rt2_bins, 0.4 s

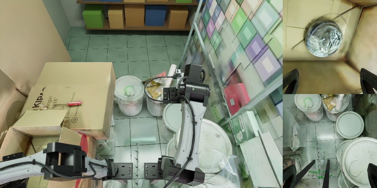R 272 -173 445, 47 0 -88, 0 -100 0, 98. L -7 471 333, 36 10 -93, 90 24 37, 86. Camera -94 1 1041, 54 -2 -84, -1 -100 2

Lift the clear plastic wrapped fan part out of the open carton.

0 128 128 128 128 128 128 0 125 129 93 135 96 106 13
